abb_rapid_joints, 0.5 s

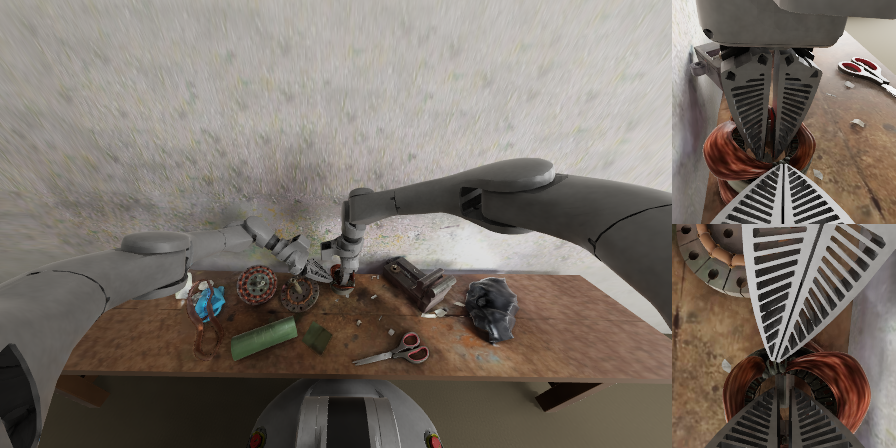R joints 42 -16 -112 -83 42 -52 41, 547 4 46, 12 9 -99, 99 9 13, 9. L joints -18 34 100 -41 -53 -23 -73, 537 58 65, -12 -78 -61, -99 15 0, 0. Base. Camera 41 26 638, 84 1 -54, 1 -100 0
T_ROB_R: MoveAbsJ [41.6,-15.8,-111.6,-83.0,42.1,-51.6,40.5], vmax, fine, tool0;
T_ROB_R: g_MoveTo 8.9;
T_ROB_L: MoveAbsJ [-18.1,34.3,99.6,-41.4,-53.0,-22.7,-72.9], vmax, fine, tool0;
T_ROB_L: g_MoveTo 0.0;
Set_base [0.0,0.0,0.0];

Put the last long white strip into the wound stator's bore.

T_ROB_R: MoveAbsJ [42.9,-16.3,-111.5,-84.6,42.4,-52.3,41.2], vmax, fine, tool0;
T_ROB_R: g_MoveTo 8.3;
